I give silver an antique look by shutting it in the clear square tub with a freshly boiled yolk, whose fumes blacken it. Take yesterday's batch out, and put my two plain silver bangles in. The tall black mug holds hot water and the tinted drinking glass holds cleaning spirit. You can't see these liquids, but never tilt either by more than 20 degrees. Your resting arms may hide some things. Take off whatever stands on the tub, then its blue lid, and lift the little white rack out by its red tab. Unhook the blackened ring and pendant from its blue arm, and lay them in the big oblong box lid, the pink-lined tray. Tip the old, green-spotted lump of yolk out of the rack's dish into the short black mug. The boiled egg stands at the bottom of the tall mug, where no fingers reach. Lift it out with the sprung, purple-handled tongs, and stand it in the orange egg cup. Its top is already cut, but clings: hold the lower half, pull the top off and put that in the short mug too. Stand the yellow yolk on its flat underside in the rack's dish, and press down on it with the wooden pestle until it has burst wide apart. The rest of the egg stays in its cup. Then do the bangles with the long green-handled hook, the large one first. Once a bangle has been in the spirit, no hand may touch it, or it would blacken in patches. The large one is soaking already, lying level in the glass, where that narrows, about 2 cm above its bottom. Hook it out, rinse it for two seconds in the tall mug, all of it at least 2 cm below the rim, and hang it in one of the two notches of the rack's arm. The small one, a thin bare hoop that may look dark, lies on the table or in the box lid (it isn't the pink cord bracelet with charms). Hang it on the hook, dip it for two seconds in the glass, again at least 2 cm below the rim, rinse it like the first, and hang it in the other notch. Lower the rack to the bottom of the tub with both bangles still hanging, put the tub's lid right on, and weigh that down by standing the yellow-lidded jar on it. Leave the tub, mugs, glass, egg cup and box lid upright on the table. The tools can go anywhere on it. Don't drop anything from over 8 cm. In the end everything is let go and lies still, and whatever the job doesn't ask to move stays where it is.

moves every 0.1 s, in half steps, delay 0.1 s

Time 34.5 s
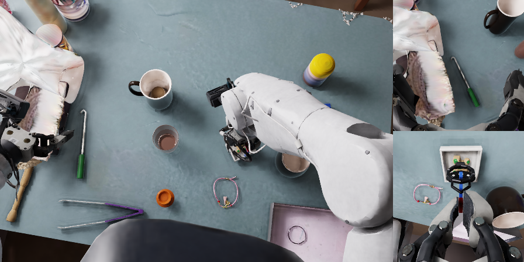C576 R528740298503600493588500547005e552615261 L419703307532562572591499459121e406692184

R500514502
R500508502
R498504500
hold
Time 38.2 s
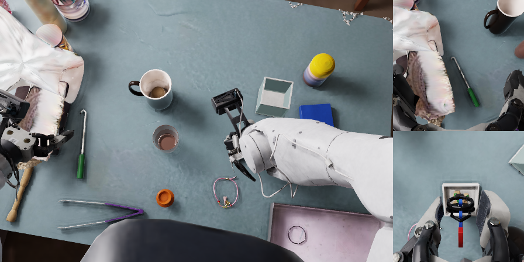C576 R524748305484593533589499546043e565618260 L419703307532562572591499459121e406692184

R500500500498500498487
R500500502500500498487
R500500502502500500487
R500500502500500500487
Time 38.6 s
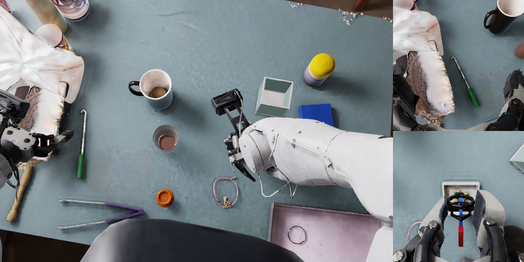C576 R524748305485593532589499546035e565618260 L419703307532562572591499459121e406692184

R500500498500500500494
R500500500500500500494
R500500500500500500494
R500500500500500500504
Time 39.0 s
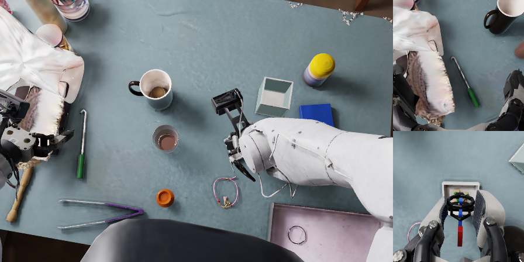C576 R524748305485593533589499546035e565618260 L419703307532562572591499459121e406692184

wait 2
R498490502
R498480504
R488480523
R480488540
R490460543502500502500
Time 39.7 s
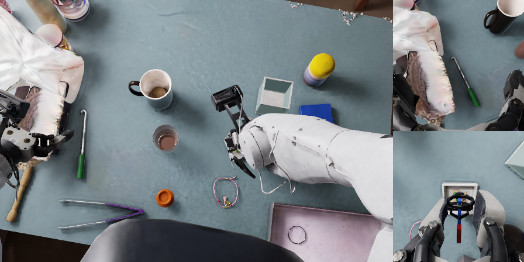C576 R523745309485593533589498546035e565615259 L419703307532562572591499459121e406692184

R507432531504500504500
R541416510511500505500e563442463
R565418483513500505500e585440449
R569448463509502505500
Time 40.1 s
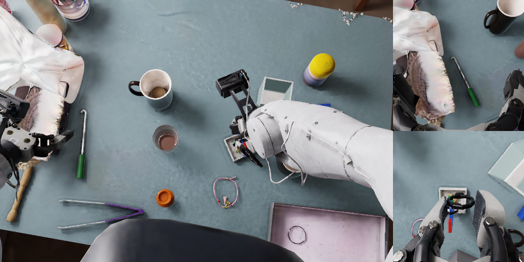C576 R528733312483592536589498546035e570610256 L419703307532562572591499459121e406692184

R560472458506500503500
R559488450504500504500
R539492468
R537496466504500502500e543496469
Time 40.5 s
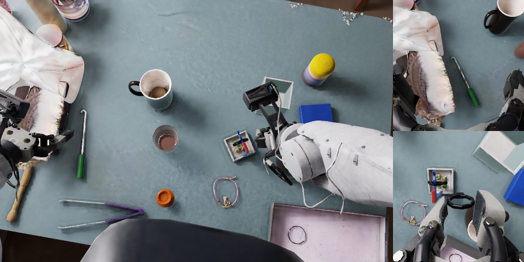C576 R540728304481589541589498546035e582603247 L419703307532562572591499459121e406692184

R542496458506500503500e552498461
R555500444504502504500
R537500464
R534500460504502502500
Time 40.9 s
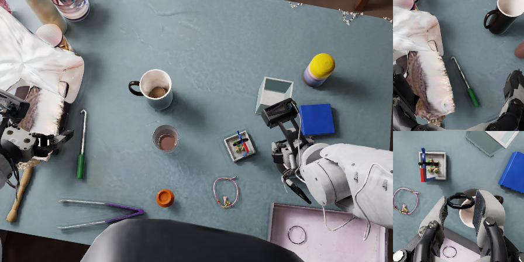C576 R549728295479587544589498546035e592602239 L419703307532562572591499459121e406692184

R539498452506500503500
R550502439504500504500
R532498461e534500460
R530498459502502502500e534500458
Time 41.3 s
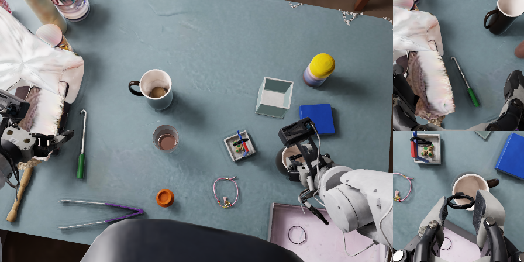C576 R556727286477585547589498546035e598601232 L419703307532562572591499459121e406692184

R535498450506502503500
R544500437506502503500
R530500455
R528502455502502502500
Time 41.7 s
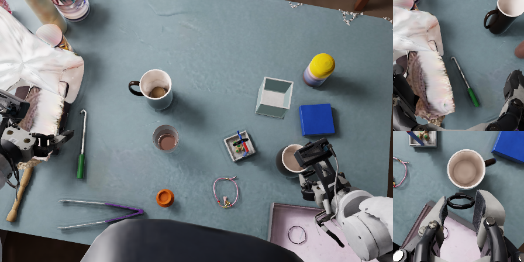C576 R562727278476583550589497546035e603600224 L419703307532562572591499459121e406692184

R531502449504500504500
R539506434504502504500
R528502455
R525508453502502502500
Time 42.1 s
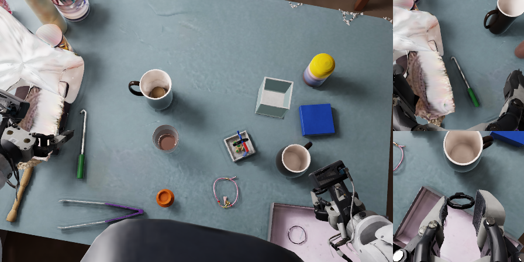C576 R569728267475581553589497545035e606599218 L419703307532562572591499459121e406692184

R529512447506500503500
R535520432504502504500
R523514453
R520524456502500502500
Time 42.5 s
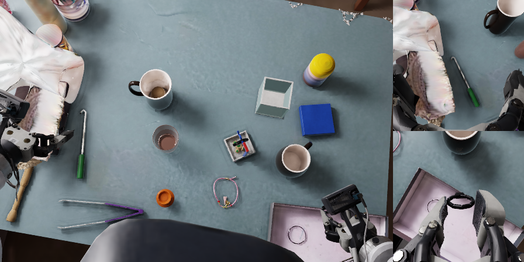C576 R574730257474578556589498545035e608602215 L419703307532562572591499459121e406692184

R520532456
R525538447502502502500
R520530458
R511520473
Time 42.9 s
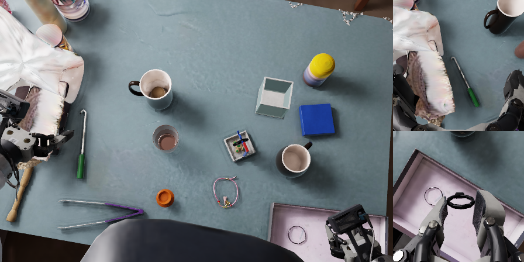C576 R578736249472576559589497546035e611607214 L419703307532562572591499459121e406692184

R508516481502500502500
R508516483
R510518479
R506514483
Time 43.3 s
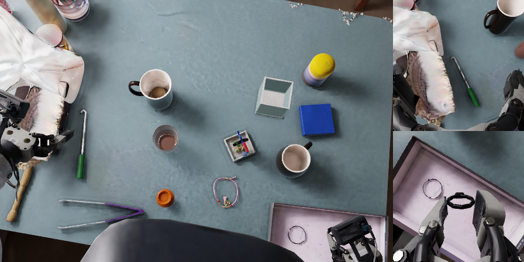C576 R579738245471575560589498546035e613611213 L419703307532562572591499459121e406692184

R505512487
R507512489502502500500
R507510489
R505510487
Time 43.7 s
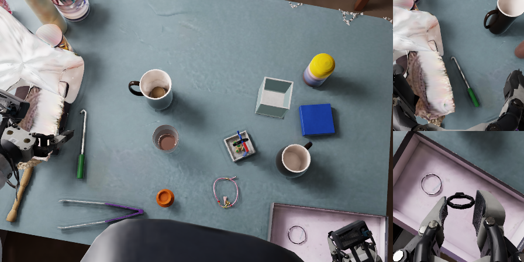C576 R580740243472574561589497545035e614613212 L419703307532562572591499459121e406692184

R505508489
R503504494
R502502498
hold
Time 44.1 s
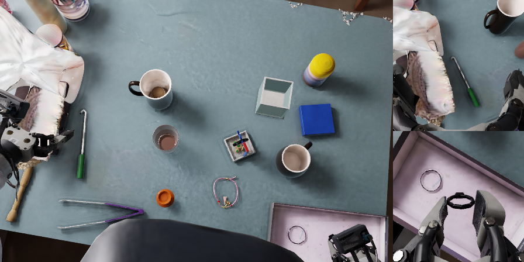C576 R580741242472574561589497545035e615615211 L419703307532562572591499459121e406692184

hold
R500518500
R500534500
R502540500
R502536500
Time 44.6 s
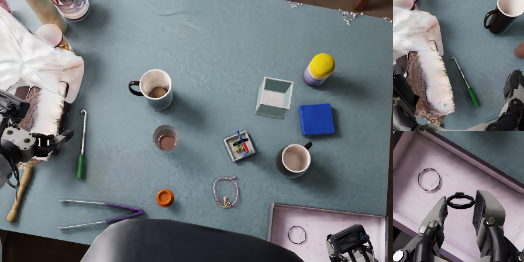C576 R580745242472574561589497545035e616619209 L419703307532562572591499459121e406692184

R502532500
R500522500
R500516502
R500514502
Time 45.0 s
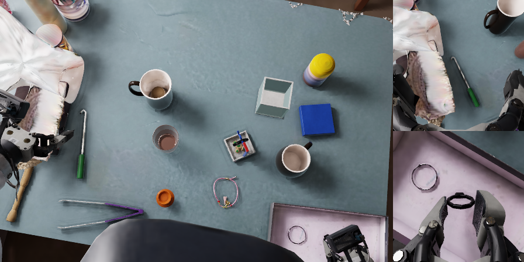C576 R580751242472574561589497545035e618625205 L419703307532562572591499459121e406692184

R502516502
R502516500
R500514500
R500514500
